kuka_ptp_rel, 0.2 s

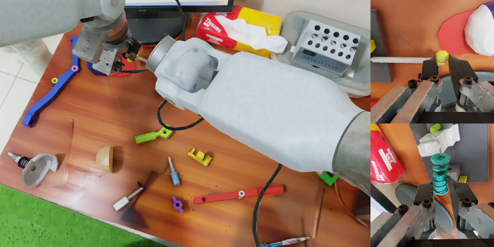R joints 45 89 -95 79 -77 44 -15, 582 112 114, 43 13 -89, -87 34 -36, 15. L joints 132 58 -67 -73 33 -42 22, 596 270 61, 16 -1 -99, 11 99 1, 14. Camera 240 4 842, 29 10 -95, 32 -95 0

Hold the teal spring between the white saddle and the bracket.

R: PTP_REL {A1 1.53, A2 1.62, A3 -3.26, A4 -2.58, A5 -9.41, A6 -4.13, A7 11.79}
R: GRIP(0.0)
L: GRIP(0.0)
